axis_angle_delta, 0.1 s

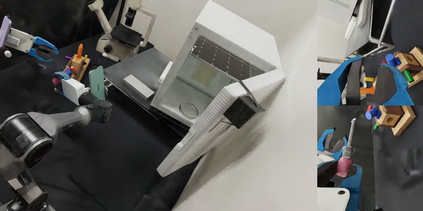R 319 -15 223, 32 85 -41, -4 -42 -90, 26. L 415 115 222, 66 -68 -32, -47 -4 -88, 25. Camera -174 -509 867, 74 13 -66, 47 -80 37

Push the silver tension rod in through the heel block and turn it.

right position: 0.0 0.0 0.0; rotation: -0.29 -0.87 0.39 7.7; gripper: 0.9
left position: 3.0 3.4 -0.5; rotation: -0.42 0.61 0.67 8.8; gripper: 2.6
